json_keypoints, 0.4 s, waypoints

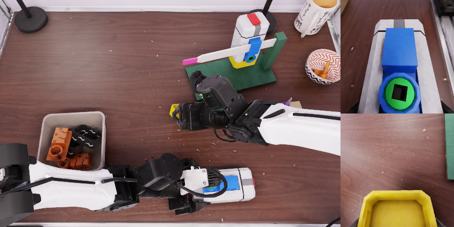R 317 -48 56, 41 51 -76, 31 -86 -41, 73. L 125 -85 36, 6 -82 -57, -100 -8 0, 74. Camera 3 0 723, 43 0 -90, 0 -100 0
{"right": {"points": [268.4, -108.3, 147.3, 303.1, -7.8, 74.9, 331.7, -87.5, 37.2]}, "left": {"points": [117.3, 13.2, 104.4, 78.0, -88.6, 35.8, 171.7, -81.2, 35.6]}}

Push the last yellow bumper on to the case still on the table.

{"right": {"points": [274.7, -118.2, 186.9, 293.9, -41.7, 92.9, 276.3, -83.7, 69.1]}, "left": {"points": [110.9, 13.0, 106.5, 105.9, -88.8, 37.8, 157.2, -77.6, 37.6]}}
